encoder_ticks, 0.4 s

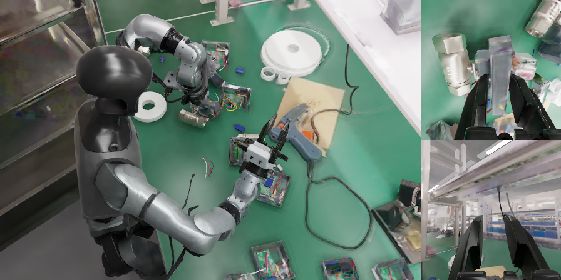R joints -76 -58 87 8 87 -69 6, 375 -81 264, 60 54 59, 69 -73 -4, 23. L joints -124 68 -107 -9 33 -75 -57, 253 188 81, 22 29 -93, 61 71 36, 22. Camera 74 -572 972, 15 56 -82, 96 -27 0
1183,1384,3041,2136,3039,1260,2119,23,633,2820,834,1950,2422,1189,1395,22

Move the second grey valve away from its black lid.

1183,1384,3041,2136,3039,1260,2119,23,548,2818,806,1983,2347,1140,1372,0
